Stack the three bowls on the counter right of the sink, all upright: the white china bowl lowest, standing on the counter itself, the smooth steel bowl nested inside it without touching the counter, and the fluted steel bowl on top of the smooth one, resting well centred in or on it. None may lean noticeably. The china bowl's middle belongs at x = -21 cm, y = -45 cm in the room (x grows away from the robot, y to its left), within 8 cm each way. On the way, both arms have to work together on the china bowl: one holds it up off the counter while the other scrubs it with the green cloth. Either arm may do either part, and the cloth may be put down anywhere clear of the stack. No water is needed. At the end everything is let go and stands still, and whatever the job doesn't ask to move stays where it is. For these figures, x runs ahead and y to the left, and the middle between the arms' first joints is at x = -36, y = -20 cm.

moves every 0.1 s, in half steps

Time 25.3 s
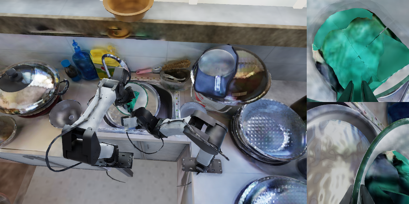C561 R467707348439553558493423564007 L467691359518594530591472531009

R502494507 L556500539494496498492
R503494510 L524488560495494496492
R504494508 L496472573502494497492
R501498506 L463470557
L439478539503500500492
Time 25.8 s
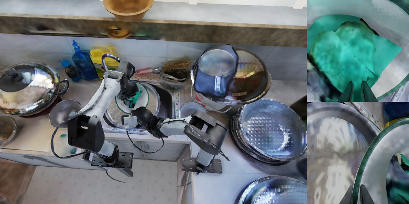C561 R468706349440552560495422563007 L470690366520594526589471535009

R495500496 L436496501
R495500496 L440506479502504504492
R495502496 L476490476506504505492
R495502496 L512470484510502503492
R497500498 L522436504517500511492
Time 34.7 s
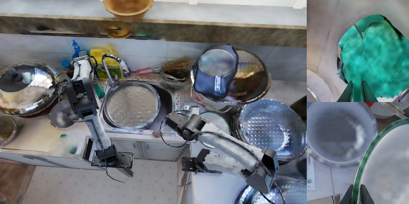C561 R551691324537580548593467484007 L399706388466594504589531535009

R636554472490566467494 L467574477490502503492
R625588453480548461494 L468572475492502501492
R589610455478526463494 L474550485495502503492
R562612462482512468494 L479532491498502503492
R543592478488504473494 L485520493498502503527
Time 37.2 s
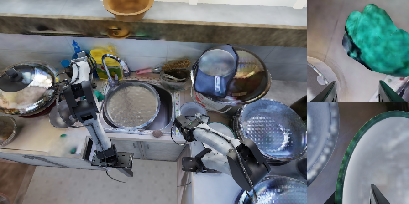C561 R569715322560574530577455455028 L400702383464593504588533534043

hold
hold
hold
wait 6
R482476519508500506500 L503496474504488495500
R463452537513500510500 L505488448509476492500
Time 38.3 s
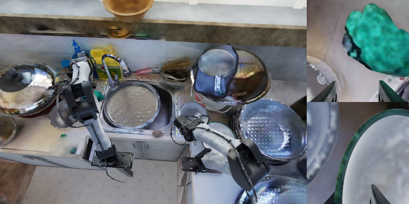C561 R569715322560575529578455455028 L400702382464593504588533534043

R446426544509486512500 L509478411518458486500
R438414540501472508500 L507472387526442480500
R448434518488456503500 L506472378530432478500
R458452505477442500500 L508478379531430476500
R461472498472432501507 L507492384530430475500
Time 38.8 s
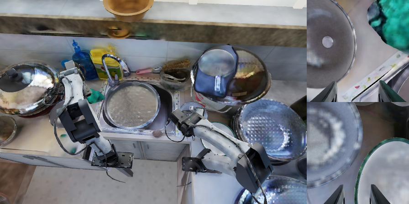C561 R560702326550578537586456474030 L400693359469595510570516570043

R456478504472426503507 L502500387528430474500
R451480507474422505506 L494510397527430473500
R446480511472418506500 L491516404527432475500
R442480513475418509500 L486522413527434475500
R441480514475416509500 L482524422530434478500
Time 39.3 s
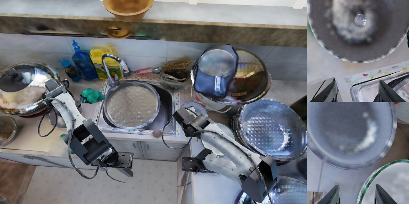C561 R553700327529587540589459522037 L395691338473595515529493595043

R439480513477416510506 L477526432530434481500
R436478514479414511506 L475530435530434481500
R440476512483422512500 L468528450532442485500
R445476513486430512500 L466524463531448489500
R459480511493452509500 L485522480521468489500
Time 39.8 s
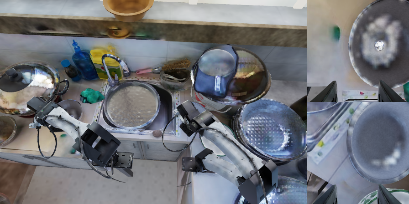C561 R545698328510593536574469560042 L386692327467592522490474596043

R470484509498468509500 L505522491511484489500
R478486508502482507500 L513520500506494489500
R481484511505490507500 L511520499503498492500
R486484512505492507500 L510520497502498491500
R486484512505494507500 L511520496502500491500
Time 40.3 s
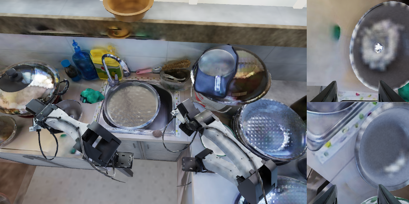C561 R543697328504594534567472569042 L385693326468591524483469594043

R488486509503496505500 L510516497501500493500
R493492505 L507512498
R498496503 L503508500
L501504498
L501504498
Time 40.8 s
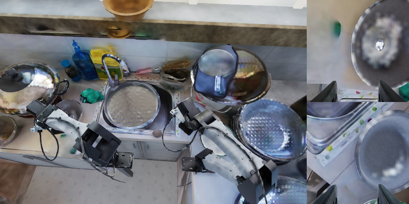C561 R542696329502594535566472570042 L386695326469592525482469593043

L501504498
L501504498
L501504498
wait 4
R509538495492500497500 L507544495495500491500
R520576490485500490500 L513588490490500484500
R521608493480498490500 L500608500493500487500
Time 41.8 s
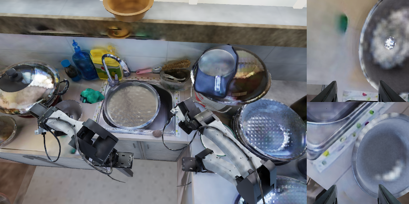C561 R542700332502593536568472568042 L388704325475594522480473594043

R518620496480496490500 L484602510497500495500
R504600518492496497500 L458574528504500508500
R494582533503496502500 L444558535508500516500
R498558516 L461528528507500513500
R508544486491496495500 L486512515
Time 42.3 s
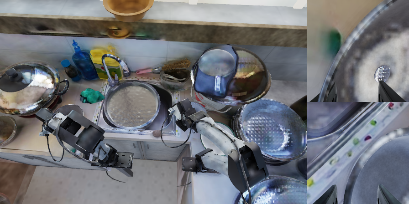C561 R541713341500592540568471567042 L380719329471593523481471594043

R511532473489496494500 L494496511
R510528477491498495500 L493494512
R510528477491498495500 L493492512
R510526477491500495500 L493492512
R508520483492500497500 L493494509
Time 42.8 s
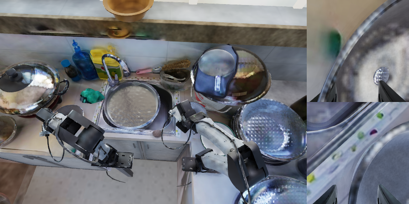C561 R541715339501593538567471569042 L380719329471593523481471594043

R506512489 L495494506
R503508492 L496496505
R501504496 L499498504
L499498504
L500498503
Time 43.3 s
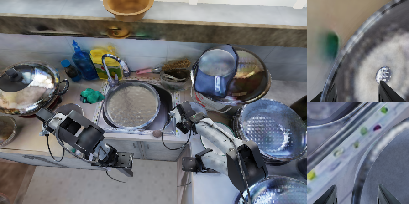C561 R542717337502593536566472569042 L379719329470592524481469593043

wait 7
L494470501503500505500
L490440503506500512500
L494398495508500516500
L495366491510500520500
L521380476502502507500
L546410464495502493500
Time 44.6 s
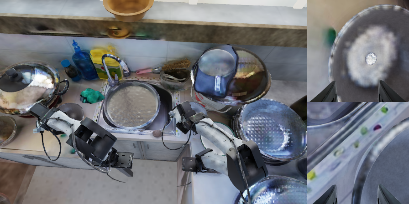C561 R542717337502593536566472569042 L384701327469591526482468593043

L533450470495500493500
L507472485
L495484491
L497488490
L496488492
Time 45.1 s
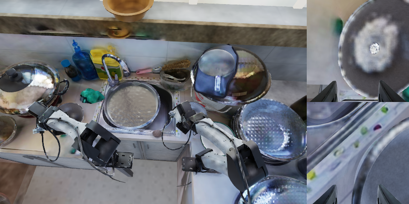C561 R542717337502593536566472569042 L387698326471592525482469593043

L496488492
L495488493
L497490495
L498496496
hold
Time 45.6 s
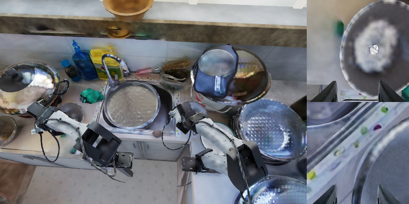C561 R542717337502593536566472569042 L386696325470592525482469593043

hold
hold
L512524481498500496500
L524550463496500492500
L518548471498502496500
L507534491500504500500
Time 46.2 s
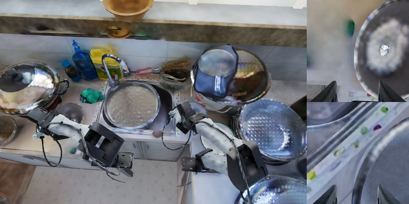C561 R542717337502593536566472569042 L387699321469592523481470593043

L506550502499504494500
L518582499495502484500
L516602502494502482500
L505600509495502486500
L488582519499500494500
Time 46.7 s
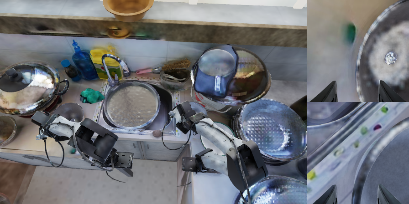C561 R542717337502593536566472569042 L384710322469592524482470594043

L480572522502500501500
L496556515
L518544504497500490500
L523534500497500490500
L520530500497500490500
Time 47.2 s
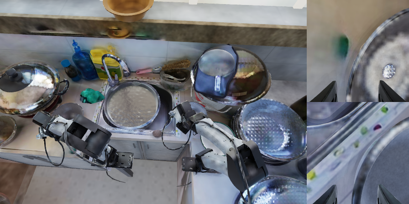C561 R542717337502593536566472569043 L380714325466591525483468593043

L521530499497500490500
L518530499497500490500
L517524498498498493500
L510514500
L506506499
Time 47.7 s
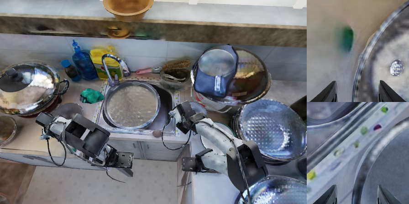C561 R542717337502593536566472569043 L382718325470592524481469593043

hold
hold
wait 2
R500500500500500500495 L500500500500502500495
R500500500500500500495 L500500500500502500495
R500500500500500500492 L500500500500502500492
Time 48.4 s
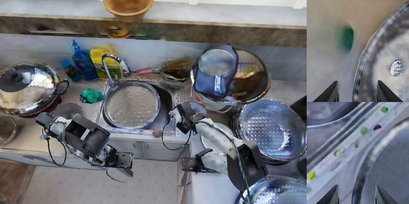C561 R542717337502593536566472569037 L382718325470592524481469593038

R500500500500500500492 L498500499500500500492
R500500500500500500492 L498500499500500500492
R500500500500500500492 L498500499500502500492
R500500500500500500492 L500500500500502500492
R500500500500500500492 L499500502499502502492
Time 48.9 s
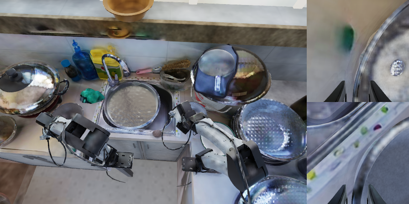C561 R542717337502593536566472569023 L382718325470592524481469593025

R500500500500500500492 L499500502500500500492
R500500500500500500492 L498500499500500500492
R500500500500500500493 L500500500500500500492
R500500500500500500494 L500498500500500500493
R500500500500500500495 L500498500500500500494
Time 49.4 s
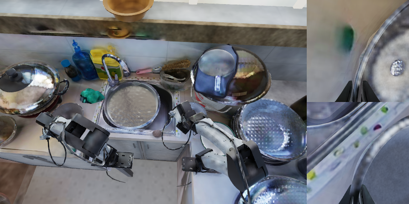C561 R542717337502593536566472569008 L382718325470592524482470593011

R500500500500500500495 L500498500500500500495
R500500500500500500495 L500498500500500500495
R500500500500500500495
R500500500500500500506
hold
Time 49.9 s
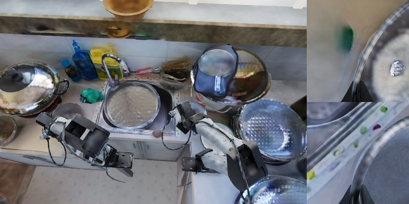C561 R542717337502593536566472569008 L382718325470592524482469593003

L500498500500500500506
R468478503505500504500 L510470500504500508500
R435454505509500507500 L521440499506500515500
R401422504511504511500 L549414505509500517500
R384398506515514514500 L572402515512498517500
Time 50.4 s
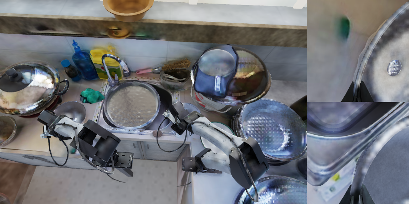C561 R531712334499594534564475573007 L389709325467590527486467593003

R413380514518542516500 L597410522511500509500
R451374517519568518500 L606420524508502503500
R508388509516586512500 L610432538503516500500
R542400502514592508500 L605430551504528501500
R591432485512588501500 L603434560506540502500
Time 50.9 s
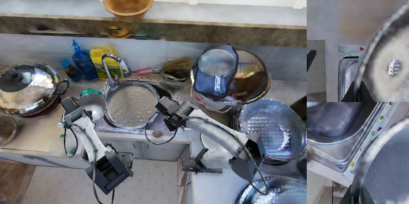C561 R528693330510595531587477544007 L416698331477592530505470595003

R622454474510582497500 L608442559506548502500
R643468467512574497500 L615450551506552502500
R650482465512566494500 L619456542508554503500
R644514455506556489500 L611464531508548503500
R639536449498548486500 L600470522507542501500
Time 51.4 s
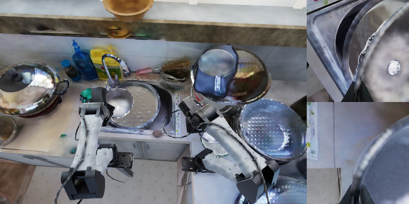C561 R555690320524595522597476497007 L443693338494593536548472583003

R596562468500528487500 L556474516507520501500
R554578489503510490500 L520476513507504501500
R525556504505498491500 L500478513507494501500
R517526501500496490500 L496478515509494502500
R515504504502496491500 L497478513509494502500
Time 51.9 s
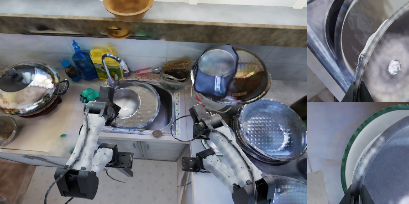C561 R563701316527594518596475487007 L448693338496593535554472579003

R512498507505496491500 L497478513509494502500
R512498507505496491500 L497482510507496501500
R512498507505498491500 L498488506
R512498504503498492500 L498494503
R510498503502498494500 L499496502
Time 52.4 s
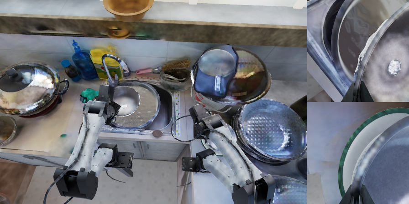C561 R564701317529594519595473488007 L448691340495592538553470579003

R506500502
hold
hold
hold
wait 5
R506522489494498498500
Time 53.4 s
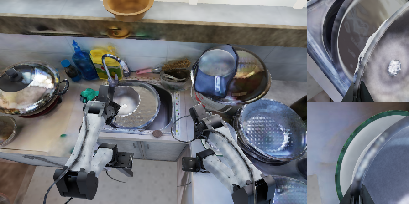C561 R565701317531593520595471489007 L448690340495592539553469579003

R513544480488496496500
R515552481488496496500
R509548492492494497500
R502538501
R500534500498496499500
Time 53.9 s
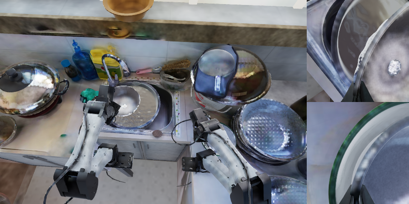C561 R567711316532593518595469491007 L448690340495592539553469579003

R498520503502498501500
R496510505502500501500
R498506503
R497504500
R497504500
R497504500
